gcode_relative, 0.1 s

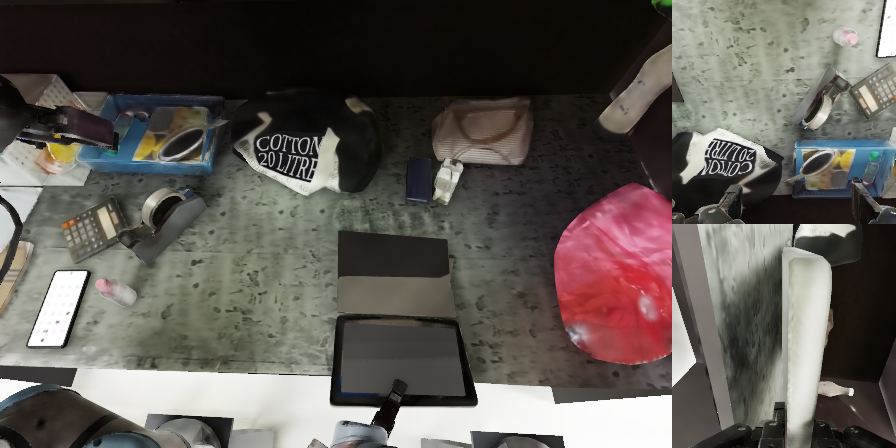R 138 -83 68, 87 -48 -13, 15 0 99, 16. L 378 356 429, 48 0 -88, 2 100 1, 87. Camera 85 14 774, 48 4 -88, 5 -100 -2

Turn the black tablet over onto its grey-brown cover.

T1 G91 G1 X0.0 Y0.0 Z0.0 A-0.1 B-0.1 C0.0 S0.0
